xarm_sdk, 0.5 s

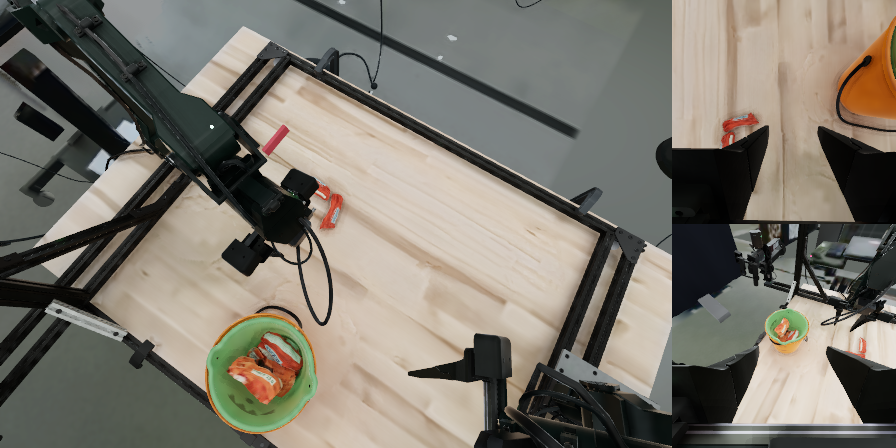R -154 -148 327, -36 72 -60, 89 45 -1, 79. L -45 114 147, -2 -36 -93, -100 4 0, 52. Camera -119 -28 703, 24 16 -96, 54 -84 0
right.set_servo_cartesian([-153.6, -147.6, 326.6, -179.4, -53.3, 116.2])
right.set_gripper_position(840)
left.set_servo_cartesian([-44.9, 114.4, 147.2, 179.9, -21.1, -92.2])
left.set_gripper_position(558)

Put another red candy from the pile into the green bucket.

right.set_servo_cartesian([-153.7, -147.6, 326.7, -179.4, -53.3, 116.1])
right.set_gripper_position(850)
left.set_servo_cartesian([19.7, 136.5, 109.2, 180.5, -21.6, -91.9])
left.set_gripper_position(569)
